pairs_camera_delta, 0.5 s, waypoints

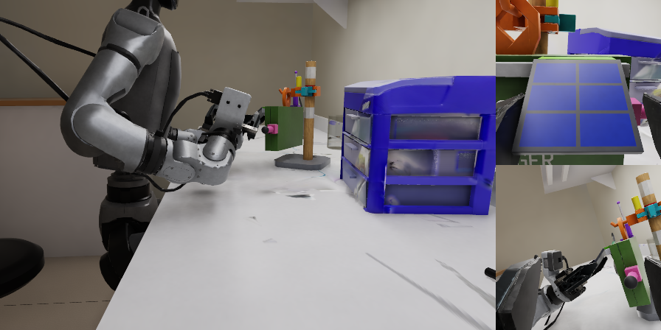R -18 -110 727, 23 -62 75, 95 32 -2, 65. L 24 -124 958, 84 -27 -47, -46 11 -88, 71. Camera 208, 0 -98 -21

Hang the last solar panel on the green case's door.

R: position x=+0 y=+0 z=-1 rotation rx=+0.1 ry=+0.0 rz=+0.1 grip=+1 | L: position x=-30 y=-5 z=+24 rotation rx=-0.3 ry=-0.5 rz=-0.7 grip=+1
